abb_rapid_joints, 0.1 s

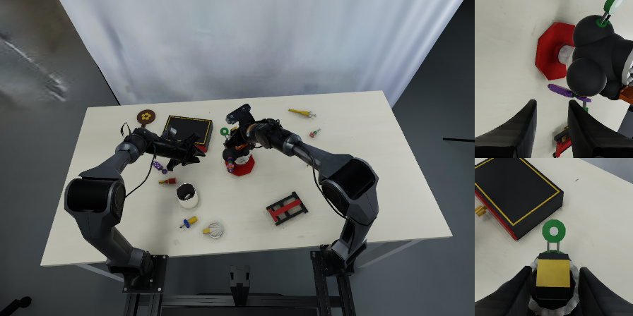R joints 36 104 -73 -1 21 2, 403 -16 185, 57 38 -73, 56 -83 1, 36. L joints -4 98 -58 -55 53 4, 338 120 151, 20 -64 -75, 34 -67 66, 23. Camera -161 4 934, 53 -2 -85, -5 -100 -1
T_ROB_R: MoveAbsJ [36.4,103.8,-73.5,-0.9,21.2,1.7], vmax, fine, tool0;
T_ROB_R: g_MoveTo 36.0;
T_ROB_L: MoveAbsJ [-4.4,98.2,-58.3,-55.3,52.5,4.2], vmax, fine, tool0;
T_ROB_L: g_MoveTo 22.8;

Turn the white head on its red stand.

T_ROB_R: MoveAbsJ [36.6,103.8,-73.4,-1.1,19.7,2.5], vmax, fine, tool0;
T_ROB_R: g_MoveTo 35.0;
T_ROB_L: g_MoveTo 23.2;
